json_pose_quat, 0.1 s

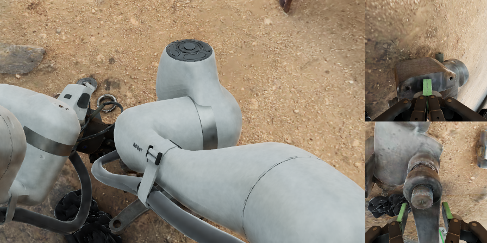R 382 18 189, -26 4 -96, -61 -78 13, 59. L 473 122 119, 19 -62 -76, 46 -63 63, 1. Camera 52 -56 1105, 46 8 -89, 17 -99 0
{"right": {"position": [0.382, 0.018, 0.189], "rotation": [0.025, 0.935, -0.328, -0.133], "gripper": 0.059}, "left": {"position": [0.473, 0.122, 0.119], "rotation": [0.348, 0.902, 0.256, 0.006], "gripper": 0.001}}

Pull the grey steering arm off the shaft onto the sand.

{"right": {"position": [0.382, 0.017, 0.184], "rotation": [0.026, 0.936, -0.325, -0.133], "gripper": 0.060}, "left": {"position": [0.473, 0.121, 0.113], "rotation": [0.348, 0.902, 0.255, 0.002]}}
